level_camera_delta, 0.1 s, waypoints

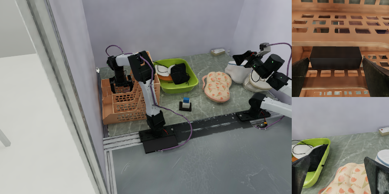R 549 622 1033, -33 -19 92, 90 23 37, 90. L -154 864 986, 1 99 16, 97 -4 22, 89. Camera 923, 0 67 74, 100 1 0

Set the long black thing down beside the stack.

R500500500500499499501 L502507499500500499501
